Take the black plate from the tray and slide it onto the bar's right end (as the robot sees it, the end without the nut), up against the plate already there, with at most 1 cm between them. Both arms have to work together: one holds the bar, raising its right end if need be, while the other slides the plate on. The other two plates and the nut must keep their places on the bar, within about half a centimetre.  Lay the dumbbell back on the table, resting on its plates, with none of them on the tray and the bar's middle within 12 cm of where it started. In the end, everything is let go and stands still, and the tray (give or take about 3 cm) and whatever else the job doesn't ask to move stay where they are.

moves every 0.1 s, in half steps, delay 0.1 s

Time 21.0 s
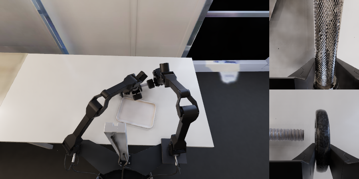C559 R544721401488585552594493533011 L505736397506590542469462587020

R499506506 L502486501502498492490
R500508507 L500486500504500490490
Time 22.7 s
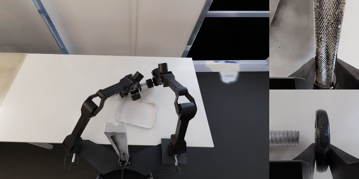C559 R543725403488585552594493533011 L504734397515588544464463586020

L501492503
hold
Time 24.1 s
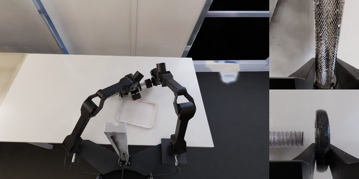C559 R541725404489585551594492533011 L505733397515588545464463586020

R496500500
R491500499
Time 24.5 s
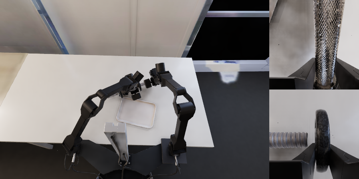C559 R539725403489585552594492534011 L505733397515588545464463586020

R493502496
R491502495
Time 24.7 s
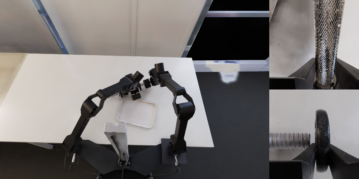C559 R538725403489585552593491535011 L505733397515588545464463586020

R491500495
R490498496
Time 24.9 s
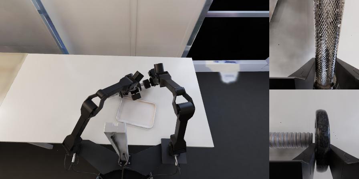C559 R537725403489585552593491535011 L505733397516588545464463586020

R495500497
R494500499
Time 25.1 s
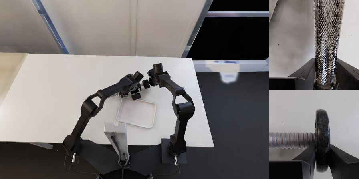C559 R536725403489585552593491535011 L505733397516588545464463586020

R492500498
R492500498
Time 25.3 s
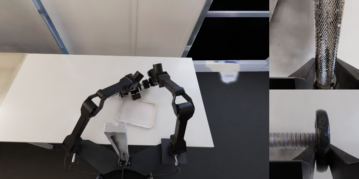C559 R536725403489585552593491534011 L505733397515588545464463585020

R491502495
R493500496
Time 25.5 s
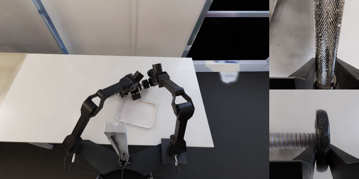C559 R536725402490585552594491534011 L504733397515588545464463585020

R493500496
R491502495
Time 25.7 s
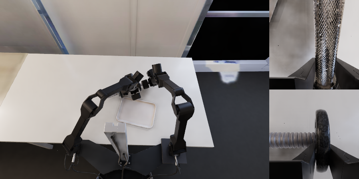C559 R535725402490585552594491534011 L504733397515588545464462585020

R491502495
R489500495
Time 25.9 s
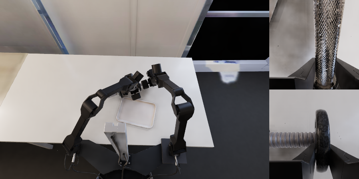C559 R534725402489585552594491534011 L504733397515588545464462585020

R491502495
R494504494
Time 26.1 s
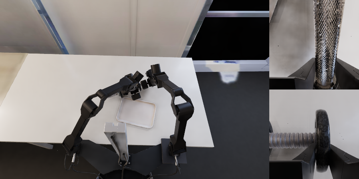C559 R533725401489585552593491534011 L504733397515588545464462585020

R491504495
R491502495
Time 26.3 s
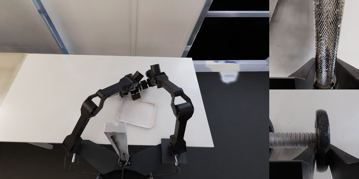C559 R533725401489585552593491534011 L504733397515588545464462585020

R491502495
R495500497
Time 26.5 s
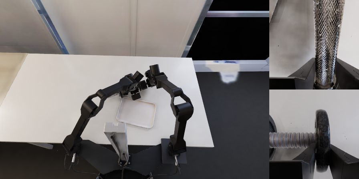C559 R532725401489585552593491535011 L504733397515588545464463585020

R493502496
R493502496
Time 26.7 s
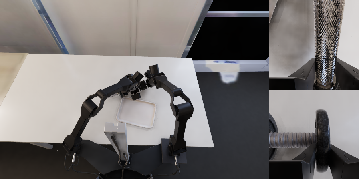C559 R531725401489585552593491535011 L504733397515588545464463586020

R491502495
R495502497
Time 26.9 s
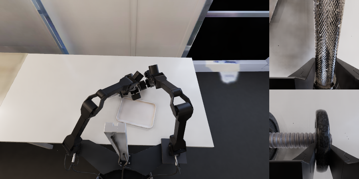C559 R530725400489585552593491535011 L504733397515588545464463586020

hold
hold
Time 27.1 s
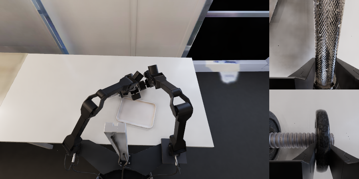C559 R530725400489585552593491535011 L504733397515588545464463586020

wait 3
R501502498500500500514 L500498500
R504500500500500500509 L503498499
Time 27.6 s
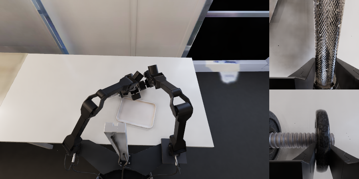C559 R530725400489585552593491535011 L504733397515588545464463586020

R507498500499502502540 L500498500501500498490
R510496499497502501528 L502494501500500496490
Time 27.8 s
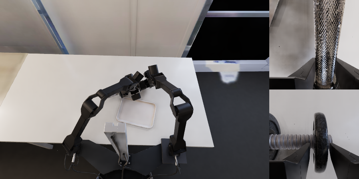C559 R531725401489584552594491534043 L504735396515589544465463586020

R511488493495506504527 L502492501
R515484488495510509506 L502492501
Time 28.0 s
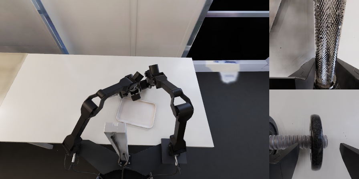C559 R532724400489585552594492533057 L504734396516589544465464586020

R514480485494512510500 L499492502502498497490
R509484489495510509500 L501492503
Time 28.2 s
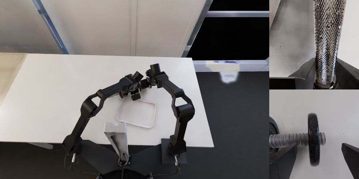C559 R533721399488585551596496528059 L504734396516588544464464586020

R512486491490516513500 L501494503
R514486492487524518500 L502494501
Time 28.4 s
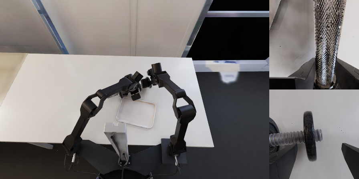C559 R534719398488586549597500524059 L504734397516588544464464586020

R514490497486530522500 L502494501
R510496504486530522500 L499494502
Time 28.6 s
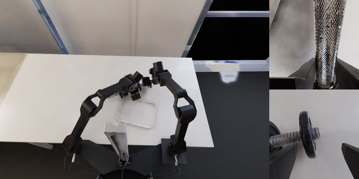C559 R536718398487587547599508513059 L504734397516588544464464586020

R507502504485530524494
R508504502484530523494 L502496501
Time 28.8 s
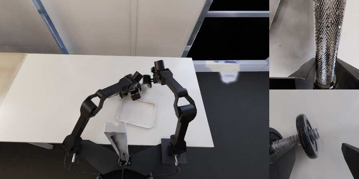C559 R536717399484589544598518499053 L504734397517588544464464586020

R510504504484530523495
R508502502484528523500 L502496501
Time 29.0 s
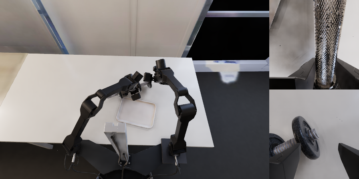C559 R537717399482589541597524490054 L504734397517588544464464586020

R510504504485530524495
R508504502486530522500
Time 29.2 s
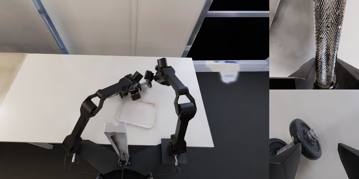C559 R538717400479590539592532476049 L504734397517588544463464586020

R504510505485530521500
R498514508484530523500
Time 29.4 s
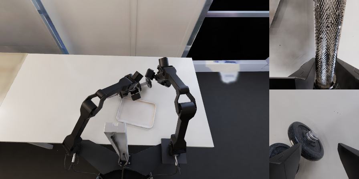C559 R538717401477590538588536468048 L504734397517588544463464586020

R496520507485530524500
R493522507485530524500
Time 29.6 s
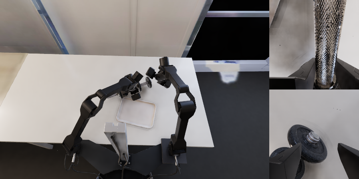C559 R537719402473590536578542454048 L504734397517588544463464586020

R493524507484530523500
R493524507484528523500
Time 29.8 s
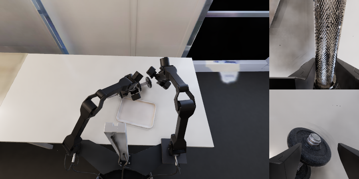C559 R537721403471589534572544446048 L504734397517588544463464586020

R495522509486528522500
R494520510486530522500
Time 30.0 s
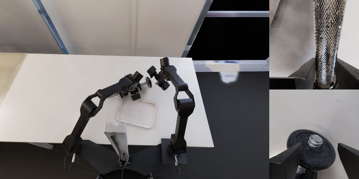C559 R536723404468589533562546437048 L504734397517588544463464586020

R492522509486530522500
R493522507485530524500
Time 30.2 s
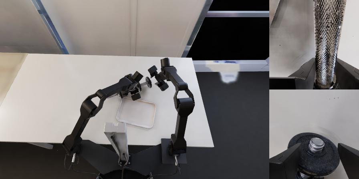C559 R535725405464587533548548427048 L504734397517588544463464586020

R490524505487522518500
R487524506490516513500
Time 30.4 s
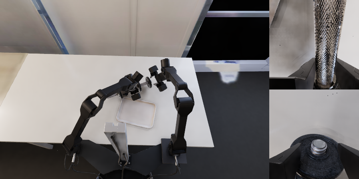C559 R535727406462586533540547422048 L504734397517588544463464586020

R482524506495510509500
R479524504496508507500
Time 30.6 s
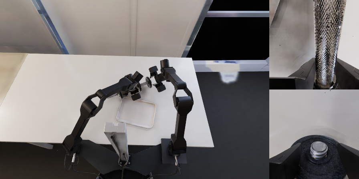C559 R533728407461586533537547420048 L504734397517588544463464586020

R487516502
R483512497
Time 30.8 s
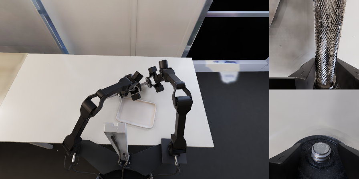C559 R531730407460586533534547419048 L504734397517588544463464586020

R478510494
R481508493
